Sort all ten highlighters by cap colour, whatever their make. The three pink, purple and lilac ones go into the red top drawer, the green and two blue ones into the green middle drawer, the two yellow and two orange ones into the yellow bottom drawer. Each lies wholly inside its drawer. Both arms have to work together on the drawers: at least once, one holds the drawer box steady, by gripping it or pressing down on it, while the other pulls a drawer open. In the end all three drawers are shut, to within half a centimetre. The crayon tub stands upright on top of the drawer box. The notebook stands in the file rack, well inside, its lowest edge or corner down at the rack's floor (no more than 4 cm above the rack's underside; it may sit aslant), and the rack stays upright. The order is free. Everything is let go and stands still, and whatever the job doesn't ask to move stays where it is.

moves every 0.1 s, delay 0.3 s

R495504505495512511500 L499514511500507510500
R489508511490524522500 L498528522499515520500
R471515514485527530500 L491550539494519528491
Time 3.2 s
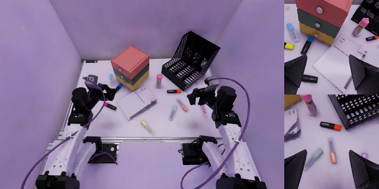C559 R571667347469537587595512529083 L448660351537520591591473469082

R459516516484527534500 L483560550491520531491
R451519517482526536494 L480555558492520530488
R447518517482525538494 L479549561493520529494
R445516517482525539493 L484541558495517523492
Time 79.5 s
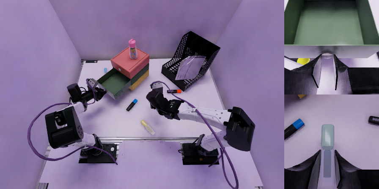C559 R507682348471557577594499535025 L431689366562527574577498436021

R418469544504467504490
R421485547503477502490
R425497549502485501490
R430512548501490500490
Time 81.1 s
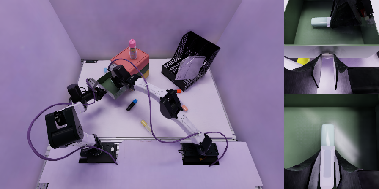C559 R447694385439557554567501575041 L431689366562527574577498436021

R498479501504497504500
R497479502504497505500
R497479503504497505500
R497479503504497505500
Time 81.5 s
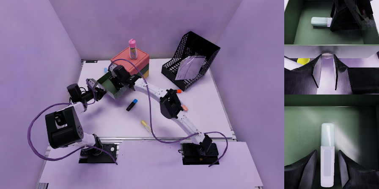C559 R447694385439558554566501575042 L431689366562527574577498436021

R497479503504497505500
R497479503504498504500
R497480505505499504500
R498483505504500504500
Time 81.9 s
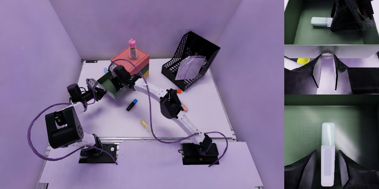C559 R447694384438558553565501576042 L431689366562527574577498436021

R499489505503500503500
R500496503
R501503502
R501506500
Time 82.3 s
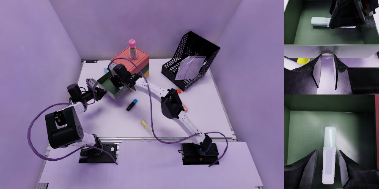C559 R446688385435552554564501577042 L431689366562527574577498436021

R500507499
R500507499
R500507499
R500506499
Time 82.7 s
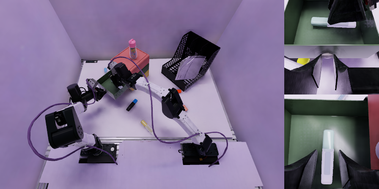C559 R446687386434552555564501576042 L431689366562527574577498436021

R500506499
R500506499
R500506499
R506489494
R513472488
R519456483
R523439480
R516441485
R511458490
R506483494
R504502495498500498500
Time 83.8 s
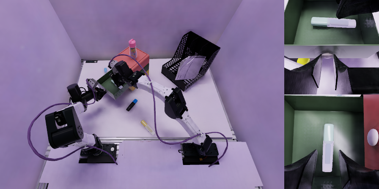C559 R451674382434552555564501576042 L431689366562527574577498436021

R504504496498500498500
R502502497
R502500499499502499500 L500500500501500501524
R501497502500503501500 L499499501502501502524
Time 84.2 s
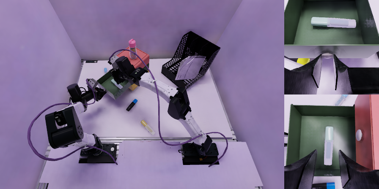C559 R452672381434552555564501576042 L431689366562527574577498436021

R508489486501506501500 L495491492499497505524
R515480470501508501500 L486485486496492510505
R529465455501507501500 L494491465487485515508
R533438448503505505500 L500504449477479519507
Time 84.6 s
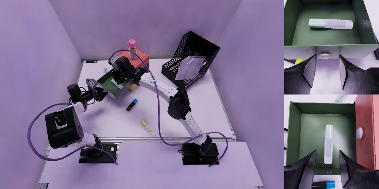C559 R455675380437556555566500575042 L433687364565525572574499433045

R539426480505503508500 L515519435468476517511
R547431516505503508500 L527532425460476513507
R550455543503506504500 L536544439460476513510
R554480556500509499500 L540548458462475515506
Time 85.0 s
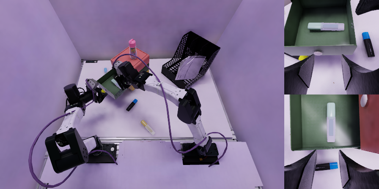C559 R464665366439557555567500574042 L438676354557533575578507438053

R535495537498506498500 L545550498470481517505
R511501515 L545543533480485517500
R495509501498498498500 L533537556490486515500
R490512497498497498500 L530531563497489512500
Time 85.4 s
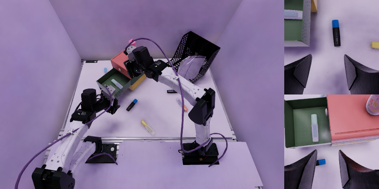C559 R482649382443551565576501565042 L464687335553564556576493435064

R490509499499497498500 L516525545502491509500
R490507500500497499500 L506521531503493508500
R491506500 L496514520504493507500
R495504500 L492509516504493507500
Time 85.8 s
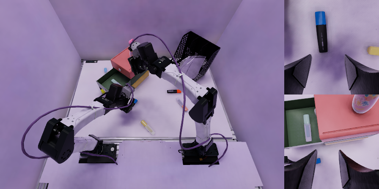C559 R482650382443552564575501566042 L475701345545577545578491438064

R497499500 L491504514504493506500
R499496501 L490503513504493506500
R500496501 L489504512504493507500
R500496501 L489505511504493507500
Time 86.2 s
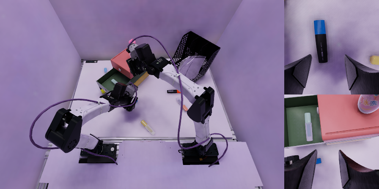C559 R481653381443554562574500567042 L476703347545577545578491438064

R500497501 L489505511503493507500
R500497501 L491504509503494506500
R500497501 L492501507502495504500
R500497501 L495498505502496503500
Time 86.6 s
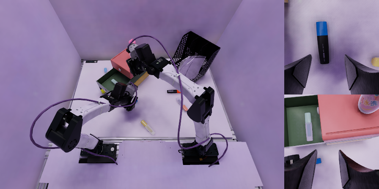C559 R481653381443554562574500567042 L475704348543577548579494439064

R500497501 L497497503
R500497501 L499497502
R500498500 L501497501
L502497501
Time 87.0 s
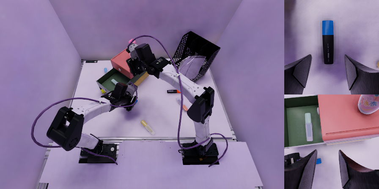C559 R481652382443553562574500568042 L473705349537578550582498443064

L502497500
L502498500
hold
hold
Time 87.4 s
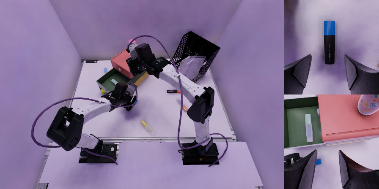C559 R480652382442553563574500568042 L473704350537578551582498443064

hold
L504509505502501499500
L508519510503500498500
L509530511503500498500
L507541507
L502540501499500500500
L500534500
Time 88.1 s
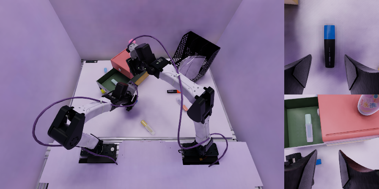C559 R480652382442553563574500568042 L475708353538576552582498442064

L500521500500500500500
L498514498
L497510496499500501460
L496510495499500501460
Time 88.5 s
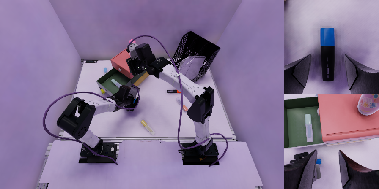C559 R480652382442553563574500568042 L476716354538577551582498442064

L496511493498500501460
L496511493498500501474
L496511493498500501474
L496512493498500501475
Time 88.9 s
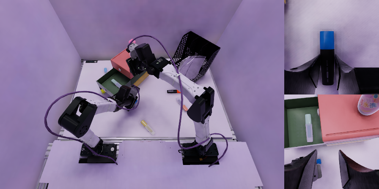C559 R480652382442553563574500568042 L477716354538576552582498442027

L493492490
L490472487497500502490
L487454484496500502490
L488436486
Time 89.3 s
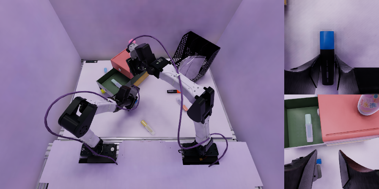C559 R480652382442553563574500568042 L476716354539576552582498442026

L493446495
L495467496
L494491494497500502490
L494500493496500503490
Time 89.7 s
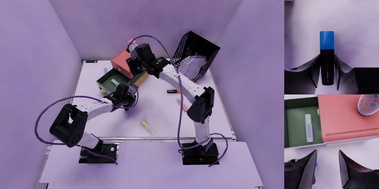C559 R480652382442553563574500568042 L475702351539575553582498442026

L496497498
L498494501
L500492504
L501492505
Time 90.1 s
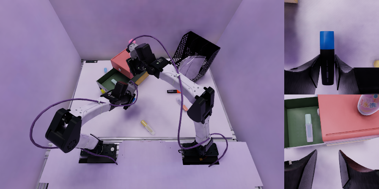C559 R481652382442553563574500568042 L474701348537579550582498443026

L501494505
L500496503
L500496503
L500496502
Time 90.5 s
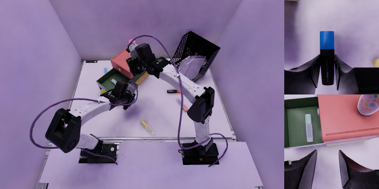C559 R481652382442553563574500568042 L474700349537579549582498443026

L501497502
L501497502
L501499501
hold
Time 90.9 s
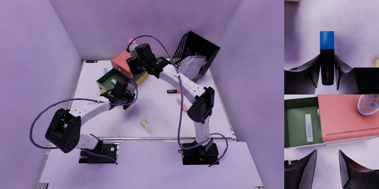C559 R481652382442553563574500568042 L473700349537578550582498443026

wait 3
L490494486500498499490
L479489471500496499490
L463484447499494500490
L450488428496492502490
L440490421492487503490
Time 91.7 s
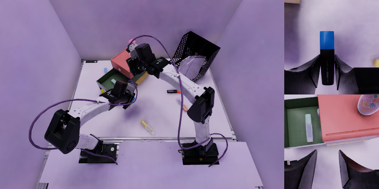C559 R481652382442553563574500568042 L472694347539574555582499443026

L434492422489482504490
L433484452486470505490
L434478478483461505490
L451469522484459503490
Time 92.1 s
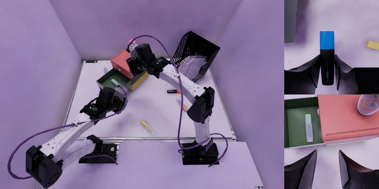C559 R481652382442553563574500568042 L460681331539567563586499448026

L465467552489460500490
L484482572492469500490
L494494582494476499490
L502505586496483499490
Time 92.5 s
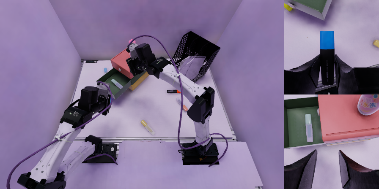C559 R481652382442553563574500568042 L445667334515570569598497481026

L505510588499487499490
L508510592502489499490
L510512595504491499490
L508525580504492499490
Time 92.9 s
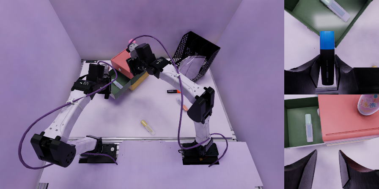C559 R481652382442553563574500568042 L445667363502577564600498500026

L505538563505494498490
L500547535502495499490
L498550519500495499490
L496553506497496500490
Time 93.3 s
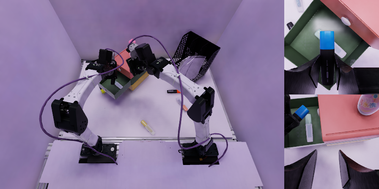C559 R481652382442553563574500568042 L448674386500574567600497503026

L495555498494496501490
L494544495493496501517
L494533493493496501517
L495513492495496501516
